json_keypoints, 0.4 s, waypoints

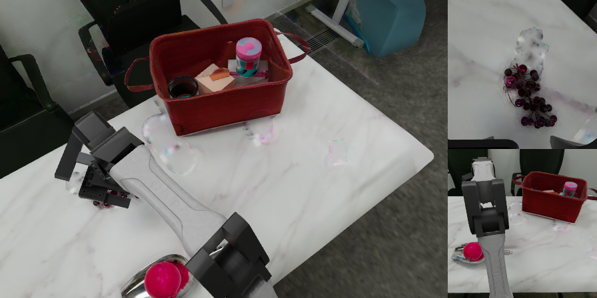R 501 -57 111, 43 17 -89, 45 -89 5, 74. Camera 170 19 771, 27 -39 -88, -82 -57 0
{"arm": {"points": [449.6, -77.1, 218.1, 479.3, -14.9, 109.2, 521.9, -98.5, 113.6]}}

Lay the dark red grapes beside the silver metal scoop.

{"arm": {"points": [492.2, -105.2, 197.6, 527.7, -37.8, 93.7, 577.8, -116.7, 102.0]}}
